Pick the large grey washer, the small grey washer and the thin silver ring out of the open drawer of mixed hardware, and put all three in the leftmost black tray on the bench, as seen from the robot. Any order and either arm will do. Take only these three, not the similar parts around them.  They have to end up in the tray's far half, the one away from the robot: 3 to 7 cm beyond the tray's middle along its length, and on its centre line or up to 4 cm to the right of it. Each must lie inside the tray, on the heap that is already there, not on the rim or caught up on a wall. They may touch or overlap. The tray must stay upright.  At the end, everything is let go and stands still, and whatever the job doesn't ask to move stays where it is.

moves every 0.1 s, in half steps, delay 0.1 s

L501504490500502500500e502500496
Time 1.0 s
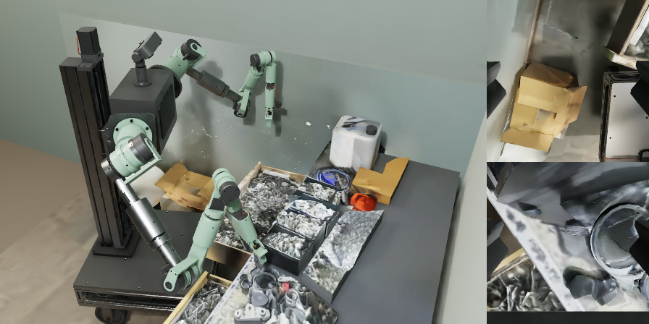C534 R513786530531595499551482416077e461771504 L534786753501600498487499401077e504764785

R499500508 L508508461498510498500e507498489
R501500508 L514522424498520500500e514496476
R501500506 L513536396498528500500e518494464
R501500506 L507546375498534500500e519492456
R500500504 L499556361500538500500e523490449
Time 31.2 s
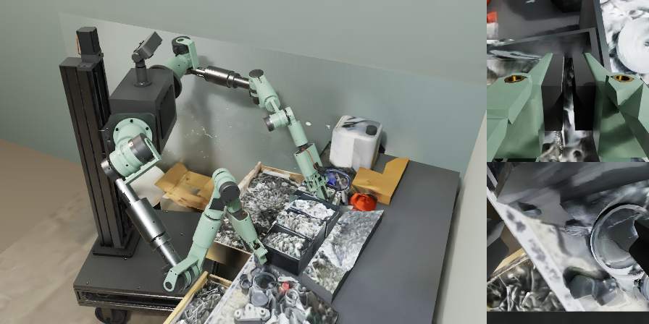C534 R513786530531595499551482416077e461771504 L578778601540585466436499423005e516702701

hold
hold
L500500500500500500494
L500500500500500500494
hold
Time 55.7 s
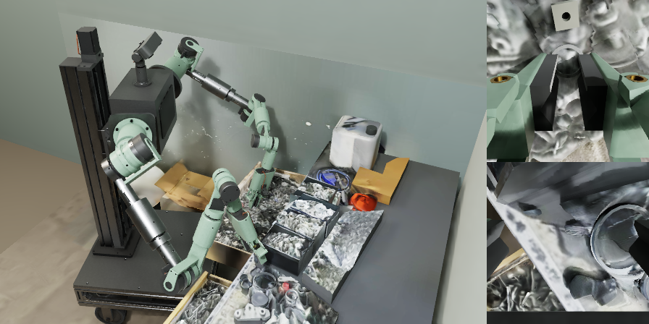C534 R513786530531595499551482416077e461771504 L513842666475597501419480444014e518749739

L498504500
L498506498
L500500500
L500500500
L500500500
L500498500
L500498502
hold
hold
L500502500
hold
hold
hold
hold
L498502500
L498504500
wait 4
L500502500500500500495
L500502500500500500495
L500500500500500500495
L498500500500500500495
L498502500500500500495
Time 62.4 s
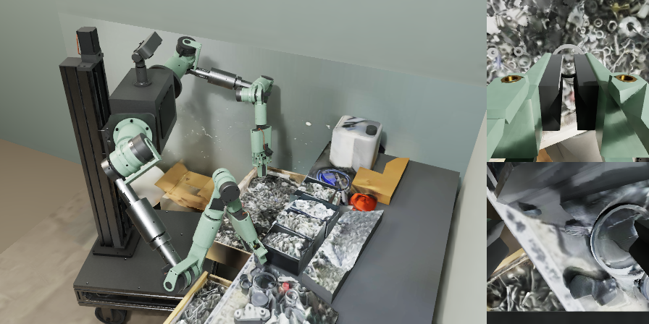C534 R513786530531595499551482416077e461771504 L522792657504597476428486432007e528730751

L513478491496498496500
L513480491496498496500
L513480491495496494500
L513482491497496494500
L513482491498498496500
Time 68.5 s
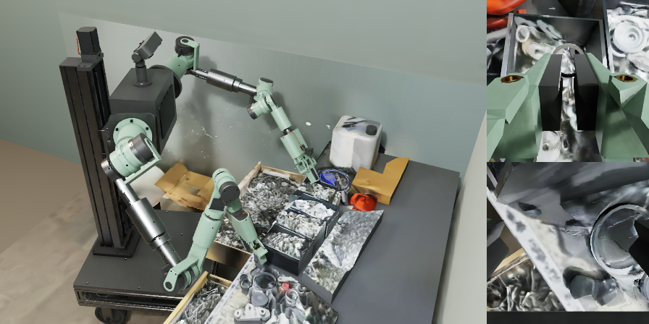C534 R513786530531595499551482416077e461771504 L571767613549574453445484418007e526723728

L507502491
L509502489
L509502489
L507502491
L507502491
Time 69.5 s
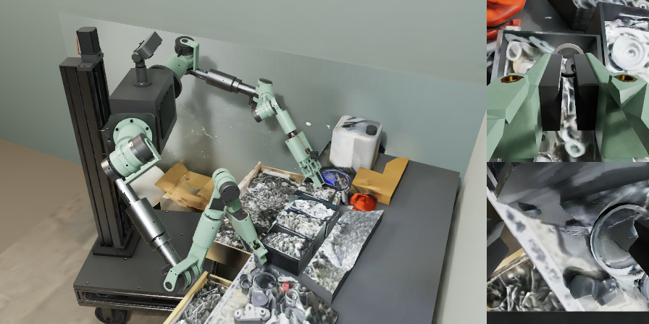C534 R513786530531595499551482416077e461771504 L575768609549574453445484418007e525722724

L504500496
L504500496
L504500496
hold
L502502498
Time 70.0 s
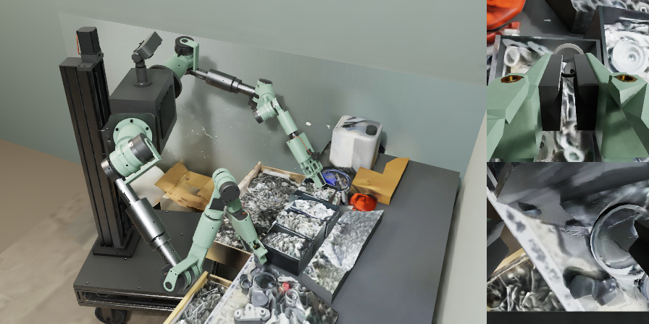C534 R513786530531595499551482416077e461771504 L576768608549574453445484418007e524722723

L504502498
L502500496
L502500496
L504502496
L504502498
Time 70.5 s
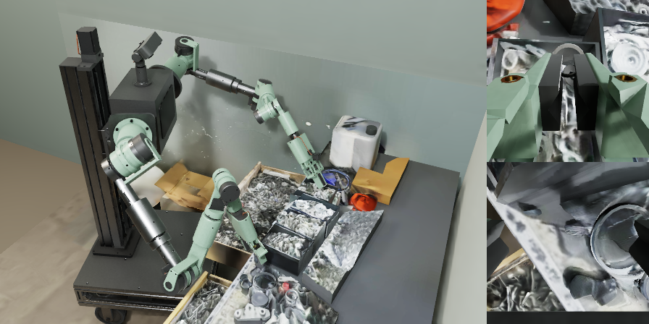C534 R513786530531595499551482416077e461771504 L577768607549574453445484418007e524721722

L502500496
L502500496
hold
hold
hold
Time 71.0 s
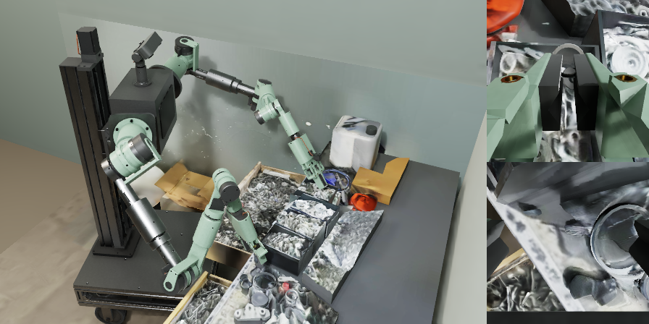C534 R513786530531595499551482416077e461771504 L577769607549574453445484418007e524721721

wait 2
L502508498
L503516494
L504510496
L502510496
L501512494
L502512496498500500500
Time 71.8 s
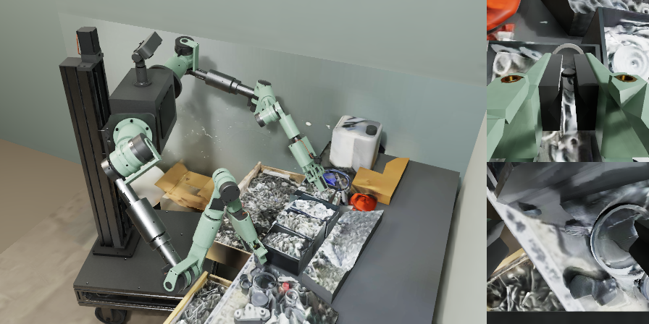C534 R513786530531595499551482416077e461771504 L578771605549574453445484418007e523722720

L502510496
L502510496
L504508498
L502508498
L502508498
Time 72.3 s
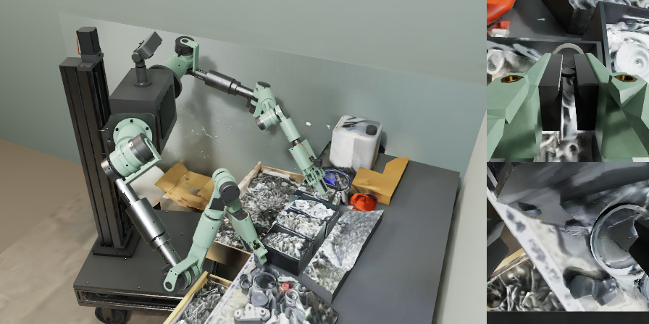C534 R513786530531595499551482416077e461771504 L578774604549573452445483418007e522724720

L502508498e502490502
L500508500e504490502
L502504502
L502504500
L500506500
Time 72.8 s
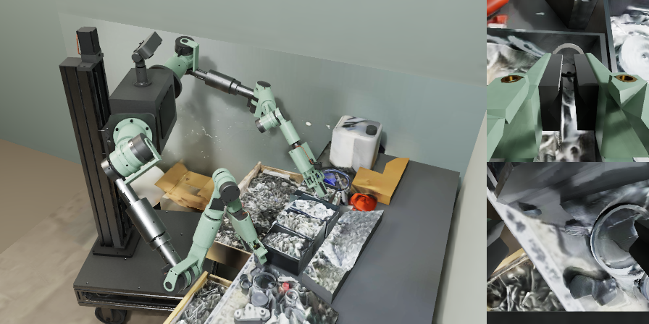C534 R513786530531595499551482416077e461771504 L578776604549573453445484418007e523723720

L500504500
L502504500
L502504498
L500504498
L500504500
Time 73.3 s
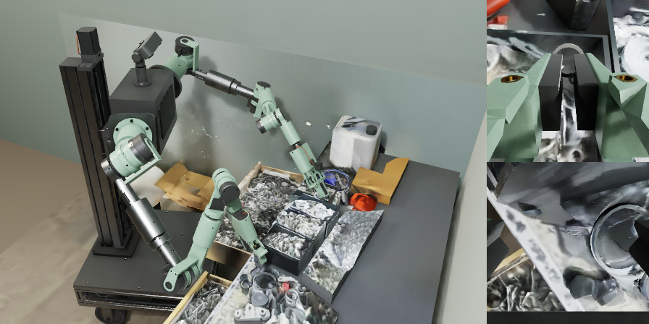C534 R513786530531595499551482416077e461771504 L579777604549573452445483418007e522724720

L500506500
L500506500
L500504500e502490502
L502504500e504488502
hold
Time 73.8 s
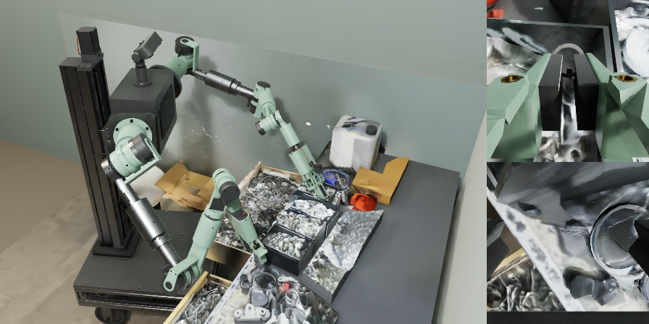C534 R513786530531595499551482416077e461771504 L578779604548573453445484418007e522724720

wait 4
L500504500
L500506500
L498504500
L498504500
L498504498500498500500
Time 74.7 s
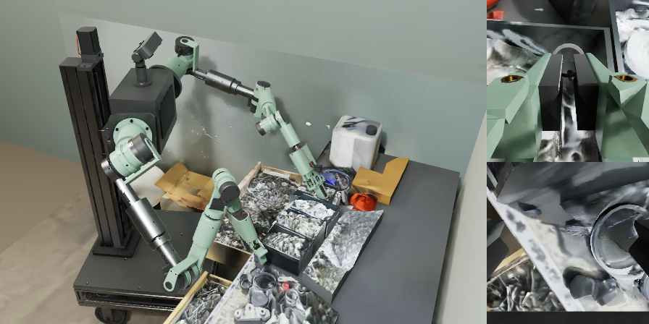C534 R513786530531595499551482416077e461771504 L578779604549573452445483418007e523723720

L500504498
L500504500
L500504500
L500506500
L500506500
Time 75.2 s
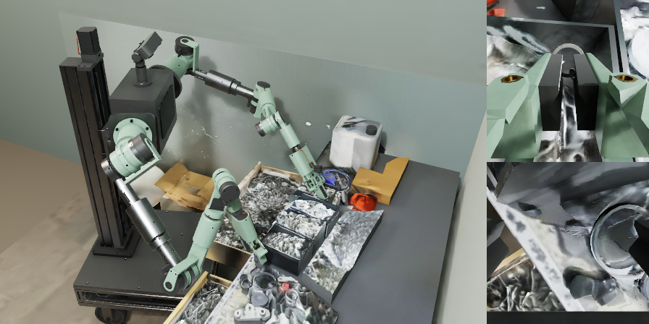C534 R513786530531595499551482416077e461771504 L579780604549573453446483418007e522724720

L500504500e502490502
L500500500
hold
hold
hold
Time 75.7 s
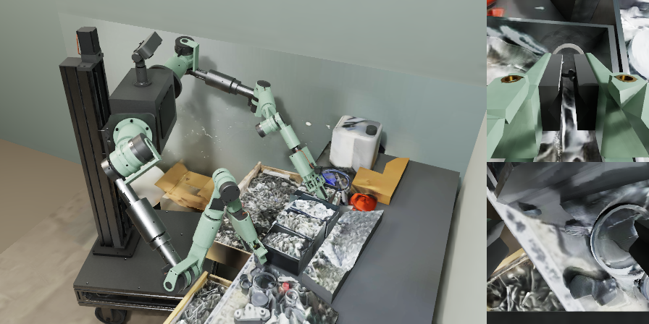C534 R513786530531595499551482416077e461771504 L579780603549573452446483418007e523723720

L500502500500500500514
L500502500500500500508
L500500500500500500505
hold
hold
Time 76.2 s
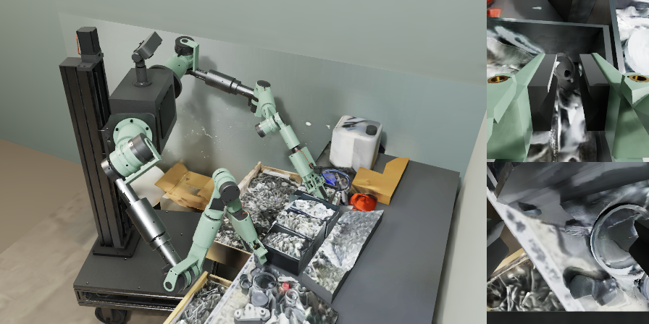C534 R513786530531595499551482416077e461771504 L578780603549573452445483418015e523722720

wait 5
L500486500
L500470500
L502450500
L502432500
L486426516
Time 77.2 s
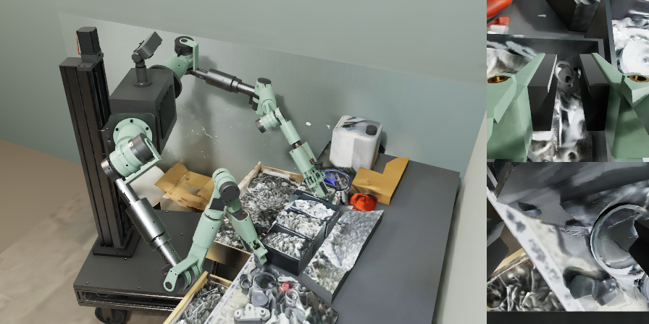C534 R513786530531595499551482416077e461771504 L579774604549574453446484417015e524719720

L471426529
L470428535500500498519
L468428536500500498519
L468428536500500500514
L468428536
